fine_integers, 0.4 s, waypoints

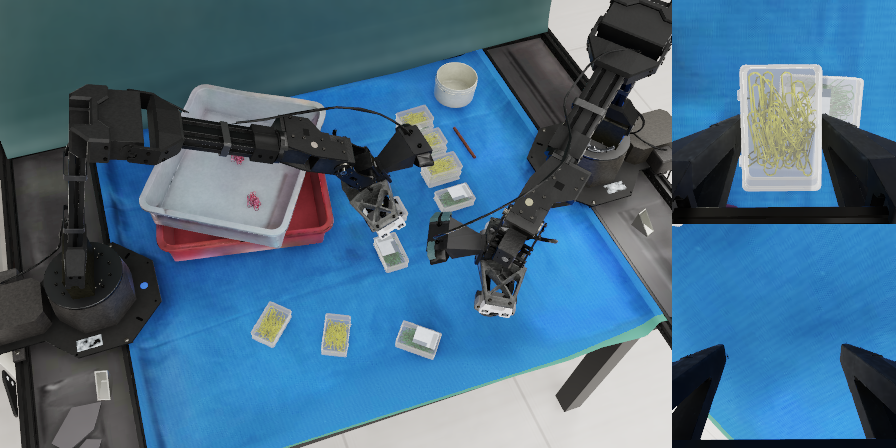R -223 -141 81, 6 2 -100, 88 -48 4, 66. L -35 -34 101, 5 -42 -91, -100 -7 -2, 41. Camera -646 269 1039, 54 -19 -82, -32 -95 1
-22284,-14093,8084,26903,15926,941,6612,-3479,-3373,10105,20652,-19251,4687,4116

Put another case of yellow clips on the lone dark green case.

-24032,-2039,7554,28636,12923,22,6675,1027,-16218,8031,19646,-19416,4887,3128
